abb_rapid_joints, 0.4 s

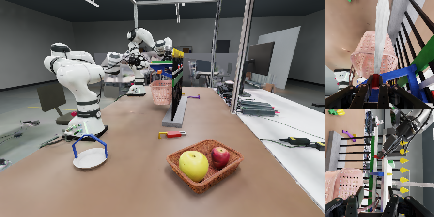R joints -20 -77 87 -116 5 146 -13, 204 121 399, 96 20 -21, 20 5 98, 52. L joints -45 -30 17 -148 -39 135 -94, 374 229 374, 4 -69 -73, 100 5 1, 16. Camera 556 -1301 454, -14 94 -32, 99 14 0
T_ROB_R: MoveAbsJ [-20.0,-77.4,87.2,-116.1,5.2,146.3,-13.4], vmax, fine, tool0;
T_ROB_R: g_MoveTo 51.8;
T_ROB_L: MoveAbsJ [-44.9,-30.5,17.1,-147.6,-39.5,134.9,-94.3], vmax, fine, tool0;
T_ROB_L: g_MoveTo 15.6;

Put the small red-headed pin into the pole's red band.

T_ROB_L: g_MoveTo 34.0;
